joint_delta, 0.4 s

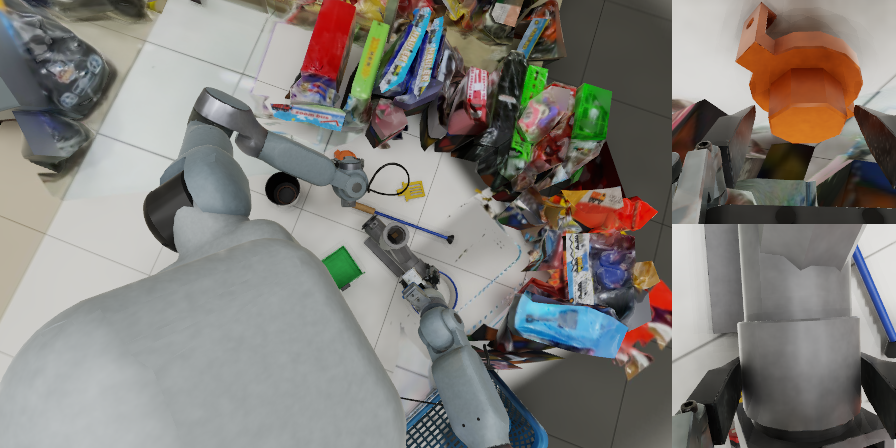R joints -15 43 -74 99 3 -27 -12, 346 -75 94, 28 38 -88, 91 19 38, 68. L joints 51 -44 29 -92 77 27 72, 348 363 63, 27 46 -85, -86 51 0, 65. Camera 109 29 1191, 8 14 -99, 86 -51 0

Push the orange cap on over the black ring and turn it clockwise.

R500500500500500500500458 L513492482515505490488501
